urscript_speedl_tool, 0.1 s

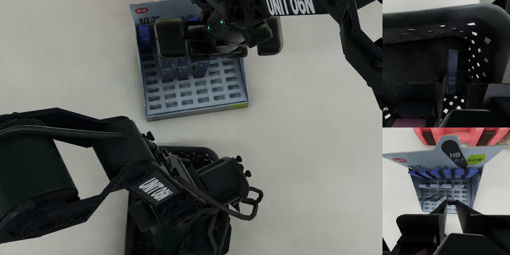R 35 721 450, -17 94 30, 98 13 17, 17. L -27 821 150, -2 99 -12, -16 -12 -98, 18. Camera 838, 1 92 40, 100 -1 0

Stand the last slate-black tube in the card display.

speedl(in_tool([-0.001, 0.003, 0.000, 0.03, 0.01, 0.02]), a=5) # right
rq_move(255) # right
speedl(in_tool([0.000, 0.000, 0.000, 0.00, 0.00, 0.00]), a=5) # left
rq_move(255) # left
